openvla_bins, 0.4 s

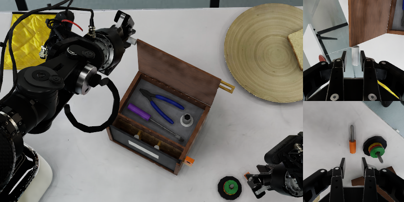R 256 177 1118, -34 7 94, -79 52 -33, 35. L -52 -137 987, 30 -29 91, -36 85 39, 29. Camera 1175, 0 -33 -94

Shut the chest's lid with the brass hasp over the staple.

128 128 128 128 128 128 100 128 127 129 128 128 128 83
